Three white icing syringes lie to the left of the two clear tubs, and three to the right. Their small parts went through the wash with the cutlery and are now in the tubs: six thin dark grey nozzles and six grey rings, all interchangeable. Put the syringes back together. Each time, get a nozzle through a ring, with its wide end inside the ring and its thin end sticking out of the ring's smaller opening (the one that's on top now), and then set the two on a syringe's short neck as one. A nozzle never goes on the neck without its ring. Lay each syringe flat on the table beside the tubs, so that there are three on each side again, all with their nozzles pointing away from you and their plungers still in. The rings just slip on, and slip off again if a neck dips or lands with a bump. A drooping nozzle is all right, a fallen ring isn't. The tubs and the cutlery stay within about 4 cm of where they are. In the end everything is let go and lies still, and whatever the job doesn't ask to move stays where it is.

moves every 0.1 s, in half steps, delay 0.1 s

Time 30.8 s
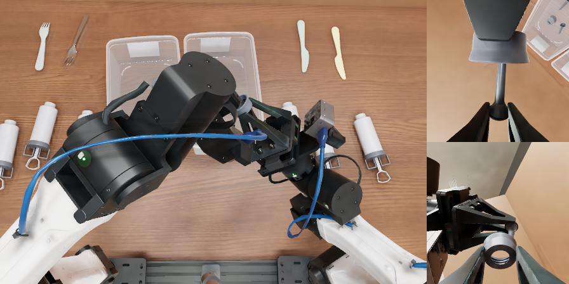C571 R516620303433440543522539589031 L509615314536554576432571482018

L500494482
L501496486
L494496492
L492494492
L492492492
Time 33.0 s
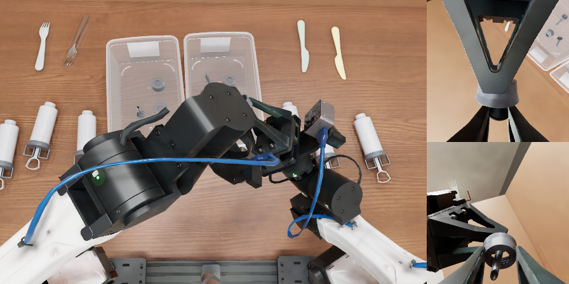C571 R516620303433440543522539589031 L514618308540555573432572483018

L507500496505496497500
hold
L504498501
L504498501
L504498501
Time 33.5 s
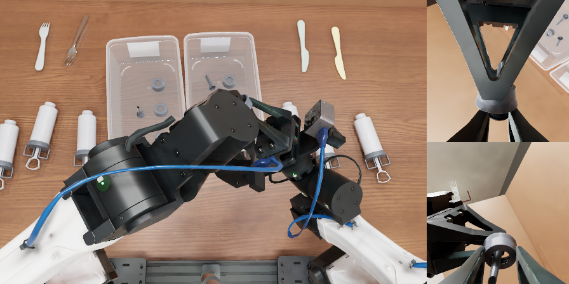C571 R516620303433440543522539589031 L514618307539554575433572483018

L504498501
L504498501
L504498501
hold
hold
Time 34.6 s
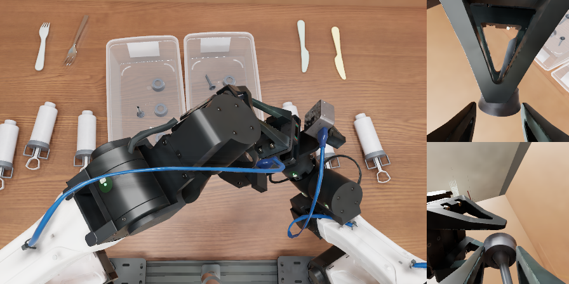C571 R516620303433440543522539589031 L515618307539553575433573483044

hold
hold
L487486487
L477472470
R505480495505502505500 L460462463499494496500
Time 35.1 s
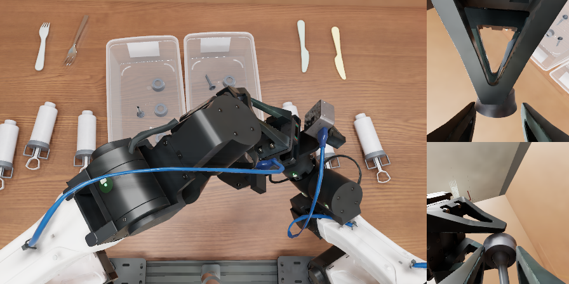C571 R516620303433440543522539589031 L514619305538555574432571483044

R514462493507506512500 L446454466499486487500
R526436486511508521500 L436468482496476481500
R534420479512508526500 L437482495493470478500
R528432480509506521500 L448494504493472480500
R530434478509506523500 L450512512490470483500
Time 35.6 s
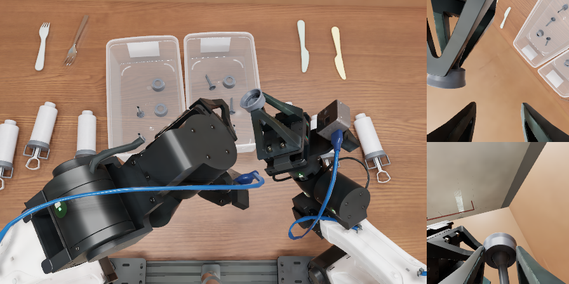C571 R520610301441430541522535591031 L506615300536556575438574475044

R531438481507504522500 L446528518485466484500
R529442482507504522500 L451530517485468486500
R534438477506504524500 L449534516485466484505
R538438472508504527500 L449536516486464482505
R535446474507502522500 L455532516486468482500
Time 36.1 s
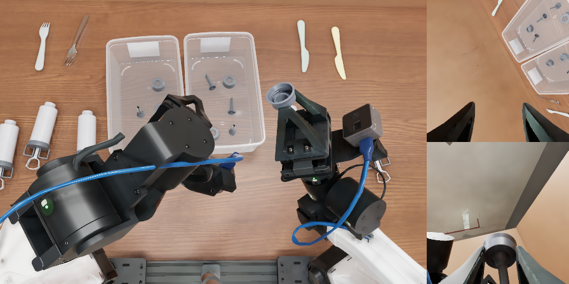C571 R527596296454419536520531593031 L497621302526559576452576457047

R532454477505502520500 L453536517484466480500
R529458480504502517500 L448544518483462477500
R517474488501500513500 L446550520481458475500
R507488496501500506500 L447550522482456473500
R499502506 L447550522482456471506
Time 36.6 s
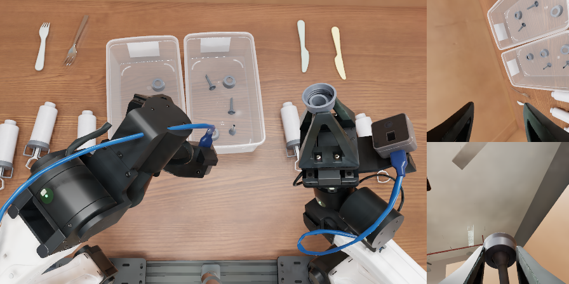C571 R533586290466412532518528594031 L485630306513565575473575440048

R495504505 L448552520482456471506
R495504505 L448552518484456471505
R494504507 L451554517484456471500
R495504505 L451554517484456471500
R495504505 L451554517484456471500
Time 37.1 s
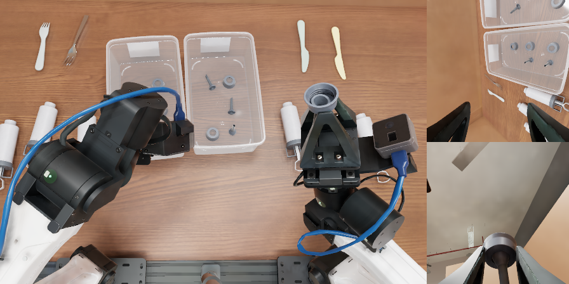C571 R533586290466412533517528594031 L474642311501572569504569428055

R495502503 L451554517484456471500
R495502503 L453554515484456471500
L453556515484456471506
L455560518484456471506
L455564518484456473505
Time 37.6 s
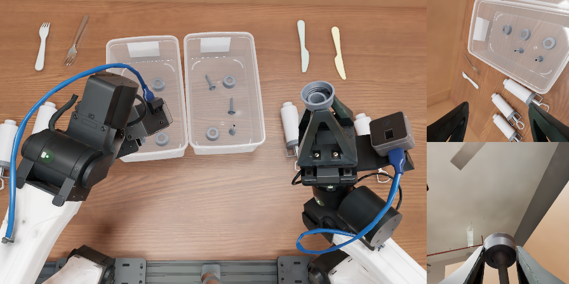C571 R533586291466412533517529594031 L462652314492579561537559428059

L456568518484456473500
L455568518482456473500
L455568518482456473500
L455568518484456473500
L455568516484456471500
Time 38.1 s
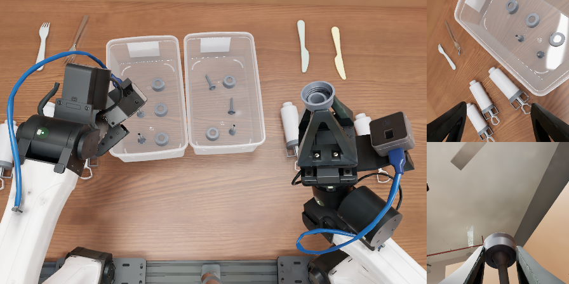C571 R533586291466412533517529594031 L452665318488586550566545439062

L454570513484456471500
L455570514484456471500
L456572512484456471500
L458572512484456471500
L458572512486454472500
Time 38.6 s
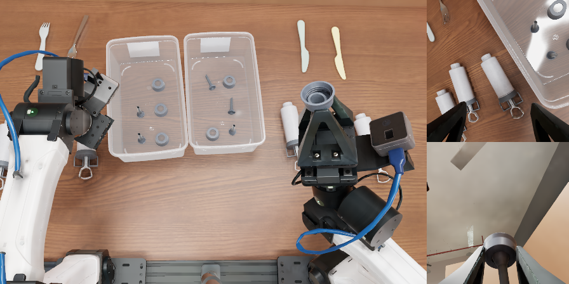C571 R533586291466412533517529594031 L441678321488592538587528460062

L460574511486454472500
L465576510484454471500
L469574509486458474500
L480558507489468479500
L487550503490472481500
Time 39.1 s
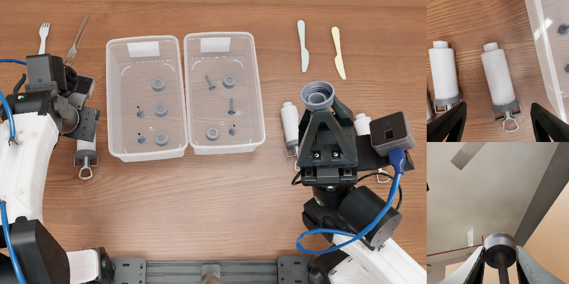C571 R533586291466412533517529594031 L433691324492596528598512485062

L491544504494476484500
L491546504494478484500
L492542500491480486500
L494534501493484488500
L496530501494486490500
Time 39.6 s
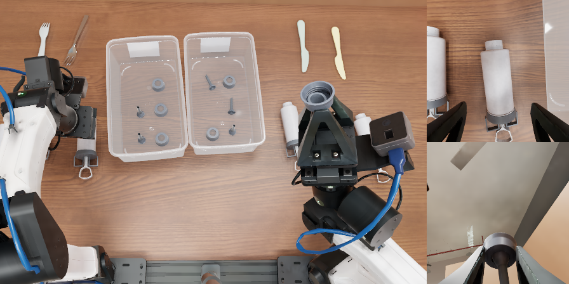C571 R533586291466412533517529594031 L431698325496597524600504498062

L496528501494488490500
L496530499494488490500
L494532499494488490500
L494530499494488490500
L495526497494492492500
